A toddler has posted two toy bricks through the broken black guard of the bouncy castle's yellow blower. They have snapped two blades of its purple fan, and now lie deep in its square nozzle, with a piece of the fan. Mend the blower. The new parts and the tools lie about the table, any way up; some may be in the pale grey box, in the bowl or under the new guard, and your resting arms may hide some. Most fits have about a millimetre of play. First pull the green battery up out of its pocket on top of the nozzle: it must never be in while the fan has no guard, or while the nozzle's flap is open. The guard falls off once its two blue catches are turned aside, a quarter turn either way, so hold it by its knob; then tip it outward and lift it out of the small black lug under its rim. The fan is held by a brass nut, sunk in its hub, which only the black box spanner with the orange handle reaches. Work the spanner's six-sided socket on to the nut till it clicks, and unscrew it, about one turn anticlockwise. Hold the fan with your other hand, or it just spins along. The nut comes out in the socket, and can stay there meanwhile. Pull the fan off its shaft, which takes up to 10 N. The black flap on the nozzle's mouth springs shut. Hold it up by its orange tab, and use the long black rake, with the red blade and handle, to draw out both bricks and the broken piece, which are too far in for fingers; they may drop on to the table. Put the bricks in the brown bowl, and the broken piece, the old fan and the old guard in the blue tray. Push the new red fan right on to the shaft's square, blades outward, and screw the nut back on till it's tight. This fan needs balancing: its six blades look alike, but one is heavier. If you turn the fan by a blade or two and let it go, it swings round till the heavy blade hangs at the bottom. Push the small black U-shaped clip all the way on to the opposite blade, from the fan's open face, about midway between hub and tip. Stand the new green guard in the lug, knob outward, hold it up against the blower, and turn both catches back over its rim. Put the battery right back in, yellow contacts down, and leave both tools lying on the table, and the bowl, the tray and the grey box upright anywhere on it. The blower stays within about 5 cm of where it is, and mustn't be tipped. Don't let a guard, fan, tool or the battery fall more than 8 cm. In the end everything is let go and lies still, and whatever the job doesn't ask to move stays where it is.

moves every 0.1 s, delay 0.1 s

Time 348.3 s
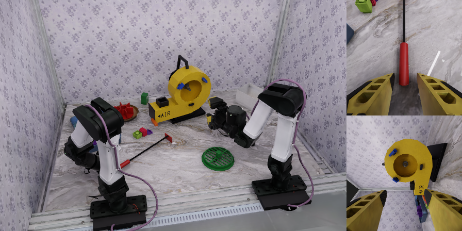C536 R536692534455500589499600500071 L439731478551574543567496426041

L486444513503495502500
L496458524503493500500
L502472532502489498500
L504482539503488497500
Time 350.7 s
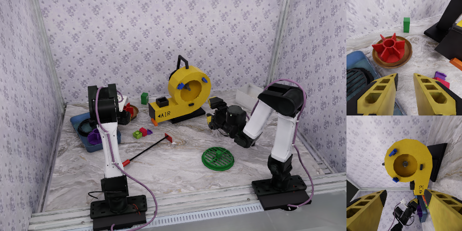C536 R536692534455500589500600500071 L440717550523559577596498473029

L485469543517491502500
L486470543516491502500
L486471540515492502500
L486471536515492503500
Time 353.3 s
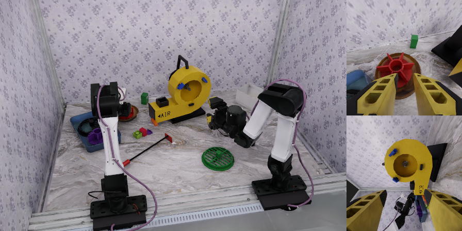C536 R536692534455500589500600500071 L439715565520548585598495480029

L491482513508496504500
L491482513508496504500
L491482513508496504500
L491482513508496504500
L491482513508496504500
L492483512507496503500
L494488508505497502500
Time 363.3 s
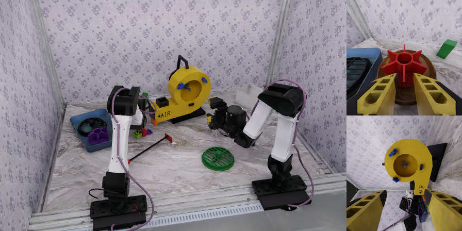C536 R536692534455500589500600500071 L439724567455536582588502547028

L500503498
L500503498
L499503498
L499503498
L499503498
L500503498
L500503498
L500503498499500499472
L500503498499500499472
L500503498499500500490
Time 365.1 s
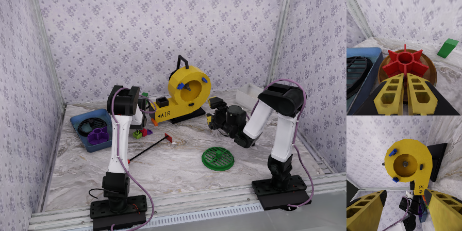C536 R536692534455500589500600500071 L439723566455539580588504548004

L506423488504503504497
L511425483507507511497
L517436479507511518497
L520453476506513523497
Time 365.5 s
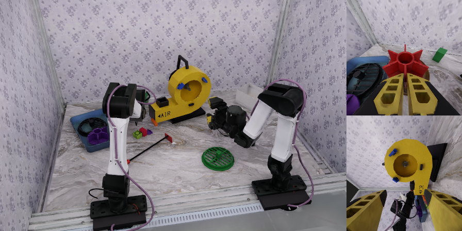C536 R536692534455500589500600500071 L441708560456535583590509544004

L520457478507514525497
L519448481512515526497
L519437484516516526497
L521431485518517525497
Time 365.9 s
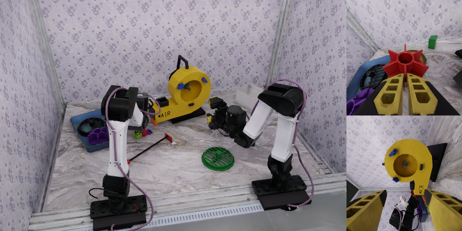C536 R536692534455500589500600500071 L446709550461531587590533529004

L524431485518518525497
L526434484518519524497
L528437483517519524497
L529439482517520524497
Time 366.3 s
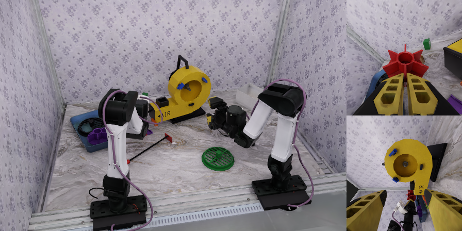C536 R536692534455500589500600500071 L449703544467520592585550519004

L529439481517520525497
L530439480517521525497
L530440479517521525497
L531441478517521524497
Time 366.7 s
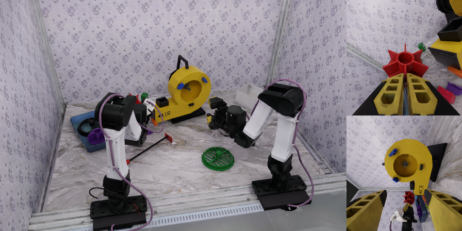C536 R536692534455500589500600500071 L455697537480511597573568508004

L531443476517521524497
L532446475516521525497
L532448474516521525497
L535452476515522525497
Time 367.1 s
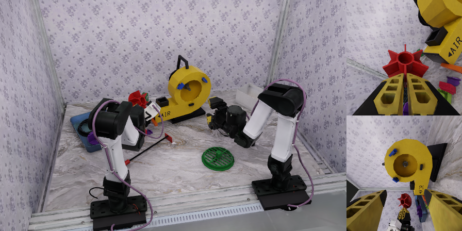C536 R536692534455500589500600500071 L462688529496502600555584500004

L536459476513522525497
L540468478511523525497
L543476479509523526497
L549485485509524525497
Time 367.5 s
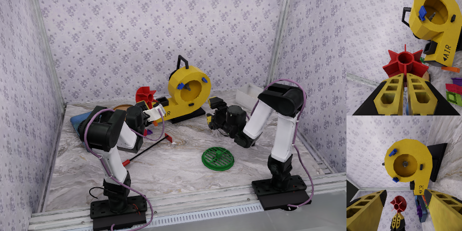C536 R536692534455500589500600500071 L470681524514497599535593498004

L554490489509525524497
L555495496508524519497
L555498503508523515497
L553492509510522511497
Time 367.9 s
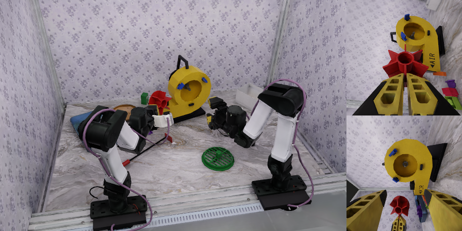C536 R536692534455500589500600500071 L483689522534506594514598489004

L540476508514517505497
L540467509516517502497
L543466511517517501497
L550472514516519501497
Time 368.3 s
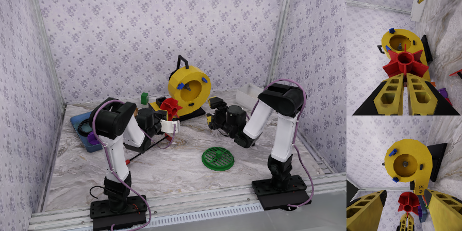C536 R536692534455500589500600500071 L493695526545511588505599485004

L541472509515516500497
L540473509515516500497
L543472512515516500497
L548474516515517500497
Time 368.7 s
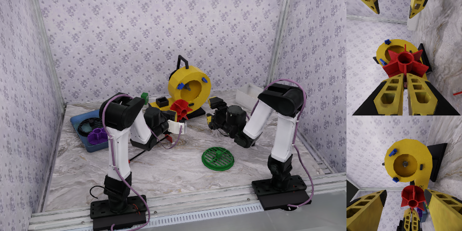C536 R536692534455500589500600500071 L503699530555512583500599485004

L545472518514515499497
L538469517513512498497
L533467517513509498497
L526468511511508498497
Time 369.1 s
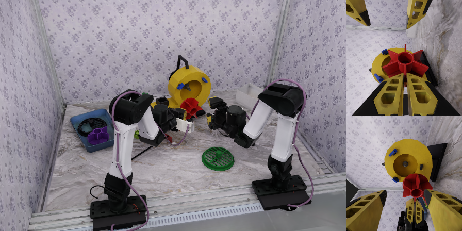C536 R536692534455500589500600500071 L512700536561510579498599488004

L523473509510507498497
L520477507508506499497
L519479508507506499497
L518477507507506499497
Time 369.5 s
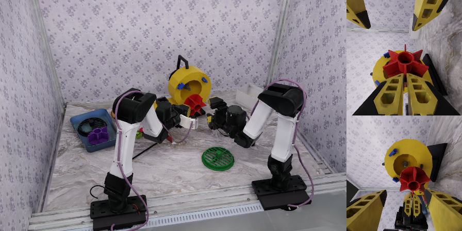C536 R536692534455500589500600500071 L516698539562508578498600491004

L517476507508505499497
L517477507508505499497
L518478507507505499497
L516478506507505499497
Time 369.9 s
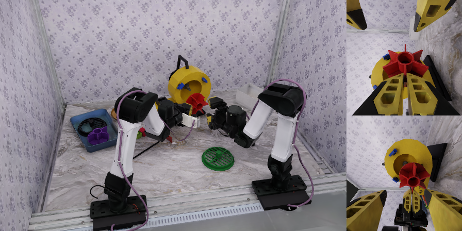C536 R536692534455500589500600500071 L519698542563508578498600491004

L514477504507504498497
L512477502507504498497
L511477502507504498497
L510476502507504498497
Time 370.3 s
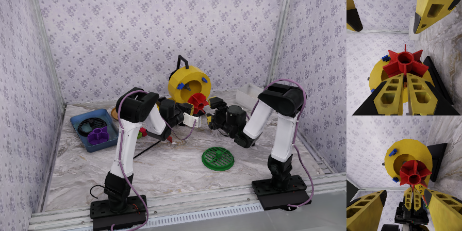C536 R536692534455500589500600500071 L520698543563508577498600491004

L509476502508504498497
L509476502508504498497
L509476502508504498497
L509475502508504498497
L509474502508504498497
L509474502508504498497
L509474502508504498497
L509474502508504498497
L509474502508504498497
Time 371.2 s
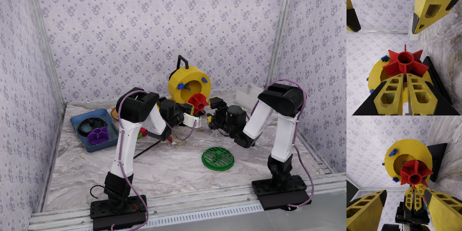C536 R536692534455500589500600500071 L520698543563508577498600491004

L508477500507504498497
L506483498505503499497
L504488497504503499497
L503488497504502499497
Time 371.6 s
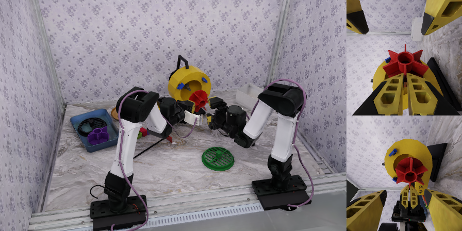C536 R536692534455500589500600500071 L522696544564506576498600494004

L503488498503502499497
L502488498503502498497
L503488498503502498497
L502488498503501498497
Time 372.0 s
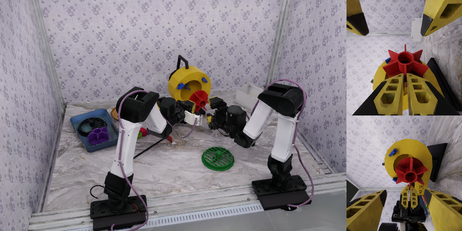C536 R536692534455500589500600500071 L522696544565506576498600495004

L502488498503501498497
L502488499503501498497
L502488499503501498497
L502488498503501498497
R497501507499501500500 L502488499503501498497
R495502512498501501500 L502488499503501498497
R493503516 L502488499503501498497
R494501515 L502488499503501498497
R493502513497500501500 L502488499503501498497
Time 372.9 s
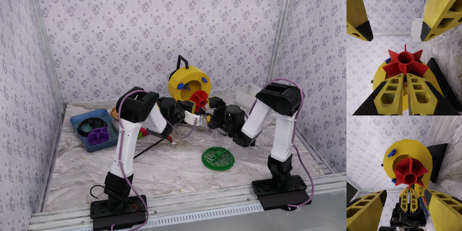C536 R535692537457500590499600500071 L522696544565505576498600495004

R493502511497500501500 L502488499503501498497
R492503512497500501500 L502489498503501498497
R493506512496500500500 L501490498503501499497
R494507513496500500500 L501491498
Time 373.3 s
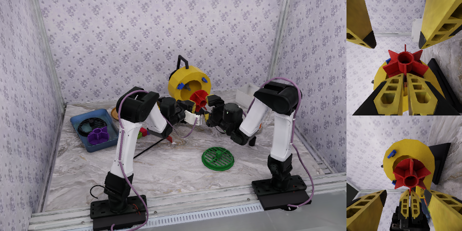C536 R534692540457500590498600499071 L523695543565505575498600495004

R494506513496500500500 L500491499
R494505510497500500500 L500491499
R495505507497499500500 L500491499
R496504505 L500491499
